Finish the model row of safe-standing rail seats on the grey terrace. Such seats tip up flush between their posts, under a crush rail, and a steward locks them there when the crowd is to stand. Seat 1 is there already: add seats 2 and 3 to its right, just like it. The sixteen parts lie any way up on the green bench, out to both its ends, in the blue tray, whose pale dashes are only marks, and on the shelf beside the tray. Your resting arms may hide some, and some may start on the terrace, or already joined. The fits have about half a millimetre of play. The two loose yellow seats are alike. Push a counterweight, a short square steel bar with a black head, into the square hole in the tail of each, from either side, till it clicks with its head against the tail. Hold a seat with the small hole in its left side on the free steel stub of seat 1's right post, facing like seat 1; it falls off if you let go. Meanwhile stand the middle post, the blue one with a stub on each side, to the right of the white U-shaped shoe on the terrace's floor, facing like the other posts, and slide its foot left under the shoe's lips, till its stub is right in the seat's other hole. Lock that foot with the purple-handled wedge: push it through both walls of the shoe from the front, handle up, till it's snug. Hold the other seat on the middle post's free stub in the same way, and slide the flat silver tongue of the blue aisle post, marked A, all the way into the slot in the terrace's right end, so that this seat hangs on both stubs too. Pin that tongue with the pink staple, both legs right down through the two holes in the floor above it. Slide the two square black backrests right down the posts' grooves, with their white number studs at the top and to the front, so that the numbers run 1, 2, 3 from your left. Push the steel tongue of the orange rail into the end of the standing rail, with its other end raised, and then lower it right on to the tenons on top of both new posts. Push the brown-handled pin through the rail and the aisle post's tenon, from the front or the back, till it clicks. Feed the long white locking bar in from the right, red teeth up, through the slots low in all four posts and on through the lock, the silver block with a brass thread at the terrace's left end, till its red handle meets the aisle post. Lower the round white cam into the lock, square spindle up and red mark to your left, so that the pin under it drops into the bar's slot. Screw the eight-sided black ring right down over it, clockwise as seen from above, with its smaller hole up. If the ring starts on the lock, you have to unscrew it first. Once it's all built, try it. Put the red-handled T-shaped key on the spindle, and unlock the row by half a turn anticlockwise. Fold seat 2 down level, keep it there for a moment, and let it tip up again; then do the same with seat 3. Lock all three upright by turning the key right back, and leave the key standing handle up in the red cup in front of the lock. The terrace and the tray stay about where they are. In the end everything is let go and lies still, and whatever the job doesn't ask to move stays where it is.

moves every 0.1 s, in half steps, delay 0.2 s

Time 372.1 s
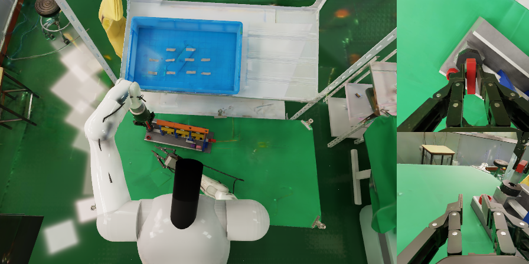C572 R443816326418513556552477582025e553771231 L436811357500600501588500547015e420693312

L505498491
L500500500500500500490
L500500500
hold
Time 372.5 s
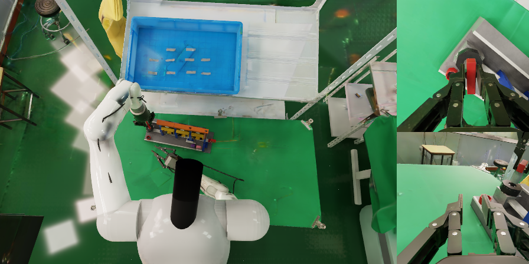C572 R443816326418513556552477582025e554771231 L436811357500600501588500547015e420693312

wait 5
R533486509524502485475
R566470518547506473475
R580464518551508467485
R579462516552506465500
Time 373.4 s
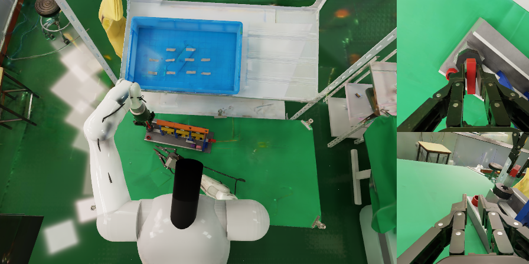C572 R448814327420512558551463578008e554770229 L436811358500600501588500547015e420692312

R579460516552506463500
R579460516552508463500
R577458514550508463500e527486470
R579456514550510461500e532486475
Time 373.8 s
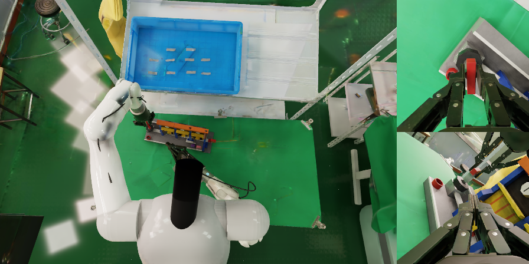C572 R466805332426507567536420548000e559768220 L436811357500600501588500547015e420692312

R579452514548510461500
R579452514546510460500
R554472520528506476500
R531494523507500495500
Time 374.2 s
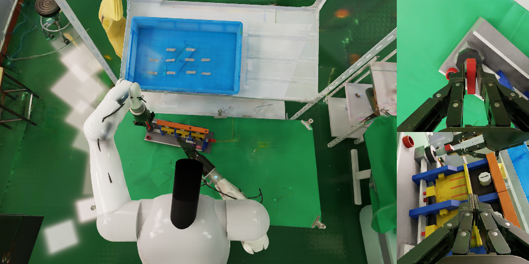C572 R482795335433502574511401513000e563765215 L436811357500600501588500547015e420692312

R519498523
R519498523
R512498516e524498516
R510498514e524496514
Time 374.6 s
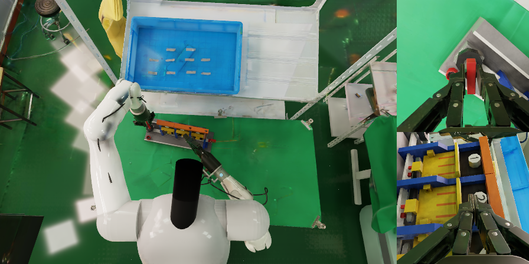C572 R487794339433502574509401510000e565765217 L436811357500600501588500547015e420692312

R505502507
hold
hold
hold
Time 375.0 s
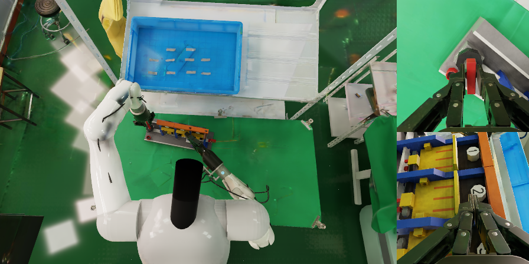C572 R488794341433502574509401510000e568765219 L436811357500600501588500547015e420693312

hold
R500502500
R500506500
R500508500
R500508500
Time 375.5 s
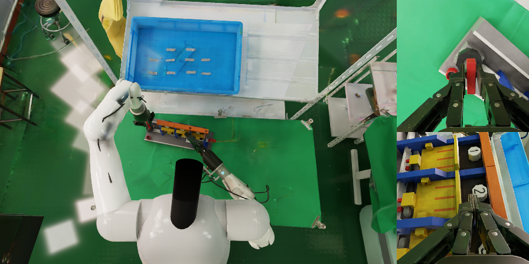C572 R488795341433502574509401510000e568765220 L436811357500600501588500547015e420693312

R500506500
R500506502
R500506502e511498506
R500508500e513498506
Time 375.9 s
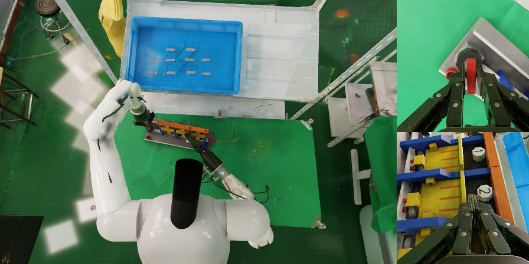C572 R488796340433502574509401510000e568765220 L436811357500600501588500547015e420693312

R502512500
R502512500
R500500500
R500500500500500500500
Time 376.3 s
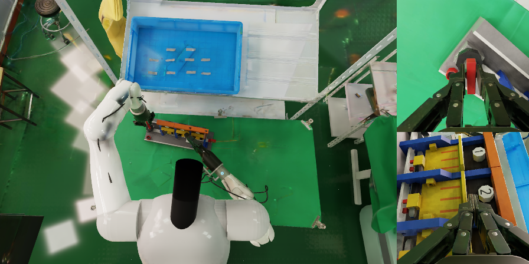C572 R488797341433500574509401509000e569766222 L436811357500600501588500547015e420693312

hold
hold
hold
hold
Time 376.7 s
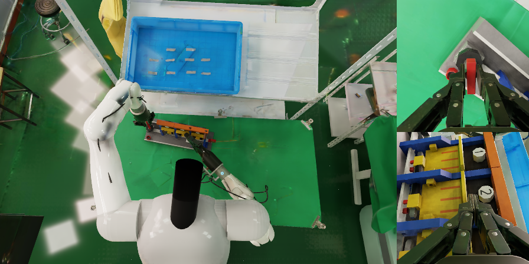C572 R488797340433500574509401509000e568766222 L436811357500600501588500547015e420693312

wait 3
R502508502
R500508498
R498510490
R497514481
R496518475
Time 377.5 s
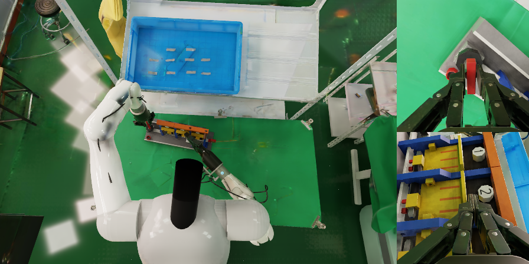C572 R488797341433500574510401508000e568766223 L436811357500600501588500547015e420693312

R496520473
R496526473e505496493
R498528473e505498497
R500532476
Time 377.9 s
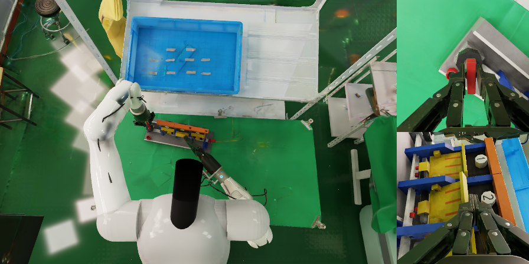C572 R487798336433499574510401508000e567766221 L436811357500600501588500547015e420693312

R501534478
R501534482
R502532486
R503516496
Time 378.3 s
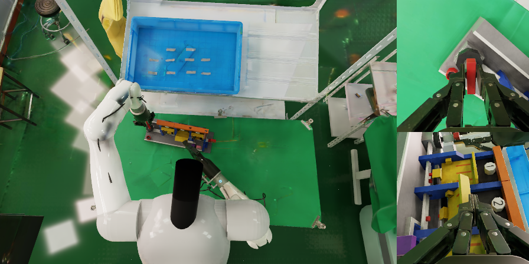C572 R485804330432500573509401509000e565766220 L436811357500600501588500547015e420693312

R502512500
R502514502e501504522
R502516502e501504522
R504512503
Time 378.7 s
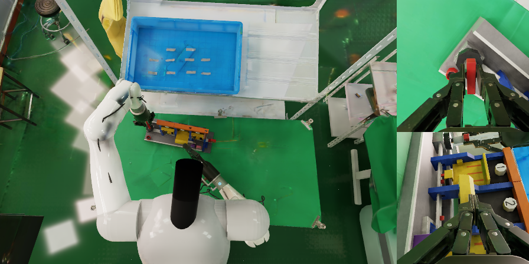C572 R485808329432501574509401509000e564767222 L436811357500600501588500547015e420693312

R506512503
R503510505
R503508507
R503506507
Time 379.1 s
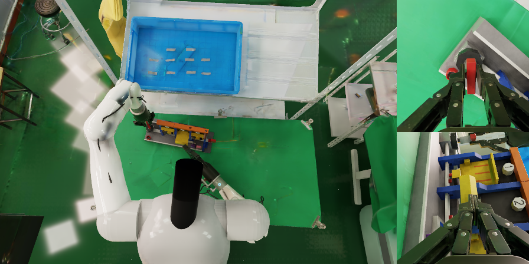C572 R485812328432501574509401510000e563768226 L436811357500600501588500547015e420693312

R503502507
R503500507
R505498507
R505498507
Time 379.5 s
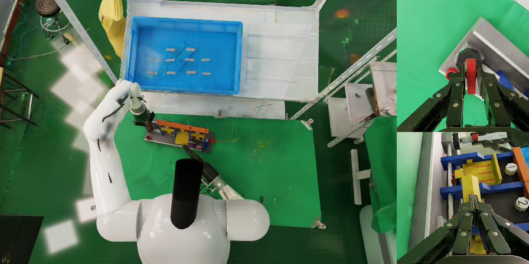C572 R485813328432501573509401509000e561769228 L436811357500600501588500547015e420693312

R505498507
R505498507
R503498507
R503498507
R505498507
R505498505
R503498505
R503496505
R503496505
R505498505
R506498503
R505498505
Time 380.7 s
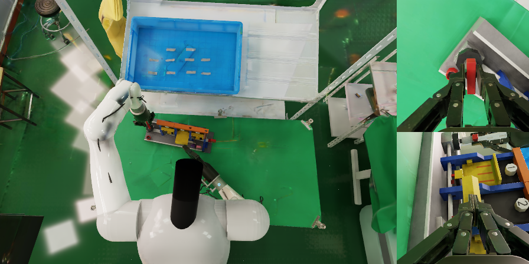C572 R485813328432501574509401509000e561769227 L436811357500600501588500547015e420693312

R505498505
R505498505
R504498503
R504498503
R504500503
R504500503
R504500503
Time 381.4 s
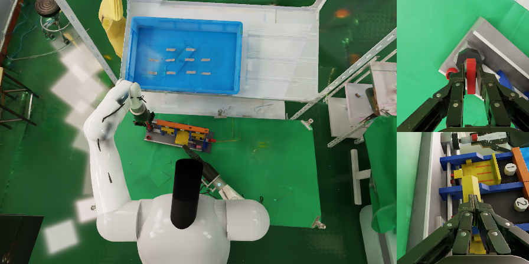C572 R485813328432501574509401509000e561769227 L436811357500600501588500547015e420693312

R504500503
R504500503
R503498505
R500498498
R499496492
R498498486
R497500481
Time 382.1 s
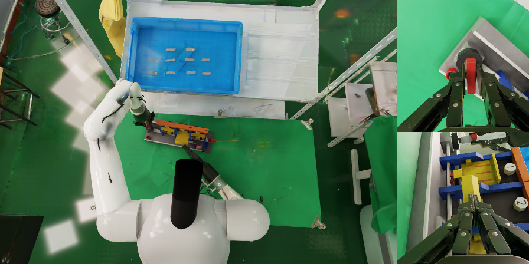C572 R485812328433500574510401509000e562768227 L436811357500600501588500547015e420693312

R493486481
R492470485
R492466485
R492468485
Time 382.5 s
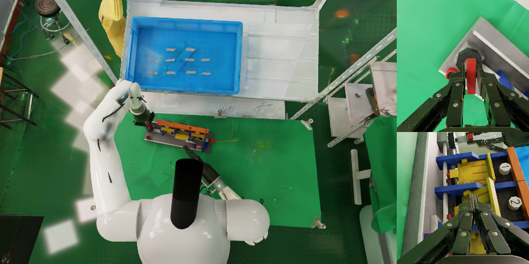C572 R486808327433500575510401509000e563767222 L436811357500600501588500547015e420693312

R492484487
R494498489
R493504491
R493504491
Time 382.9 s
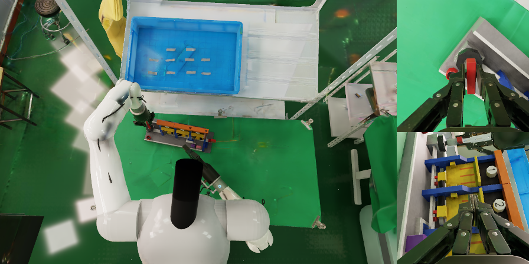C572 R485804326433500575510401509000e566765217 L436811357500600501588500547015e420693312

R493504491
R493502491
R493500493
R495502495
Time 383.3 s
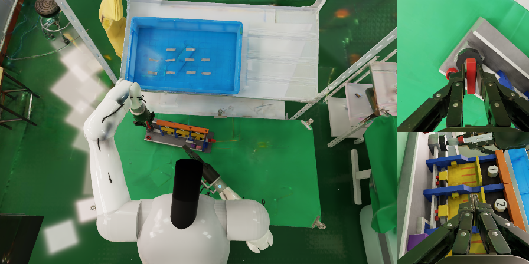C572 R485804326433500574510401509000e566765217 L436811357500600501588500547015e420693312

R496502497
hold
hold
hold
